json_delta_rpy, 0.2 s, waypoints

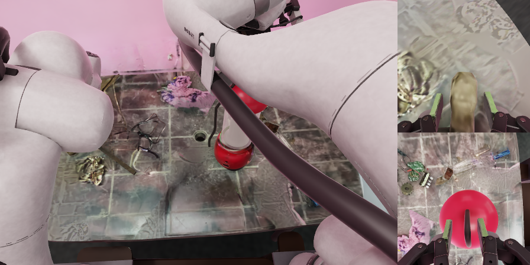R 447 -152 400, 0 -35 -94, -100 0 1, 41. L 467 422 27, -46 34 -82, 60 80 0, 62. Camera 5 9 855, 51 -4 -86, -5 -100 1

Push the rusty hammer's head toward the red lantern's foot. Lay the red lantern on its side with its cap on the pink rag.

{"right": {"position": {"x": -2.0, "y": 0.1, "z": -4.0}, "rotation": {"roll": 0.4, "pitch": 0.0, "yaw": 0.2}, "grip": 0.01}, "left": {"position": {"x": -2.0, "y": 0.1, "z": -4.0}, "rotation": {"roll": 0.4, "pitch": 0.1, "yaw": -0.7}, "grip": 0.24}}
